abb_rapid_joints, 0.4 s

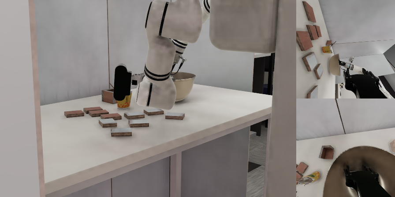R joints 57 107 -97 -16 58 41 -7, 523 -211 30, 40 18 -90, 3 -98 -18, 62. L joints -3 -118 -42 -44 -6 -63 86, 329 7 172, 68 -73 11, -15 1 99, 61. Camera -524 913 326, 68 -70 -21, -72 -70 0
T_ROB_R: MoveAbsJ [56.6,107.0,-97.0,-16.0,58.3,41.4,-6.6], vmax, fine, tool0;
T_ROB_R: g_MoveTo 62.0;
T_ROB_L: MoveAbsJ [-2.6,-118.3,-42.2,-43.6,-5.8,-62.7,86.3], vmax, fine, tool0;
T_ROB_L: g_MoveTo 61.5;

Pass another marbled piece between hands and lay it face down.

T_ROB_R: MoveAbsJ [50.9,107.2,-103.4,-29.4,49.2,44.0,7.1], vmax, fine, tool0;
T_ROB_R: g_MoveTo 62.6;
T_ROB_L: g_MoveTo 62.6;
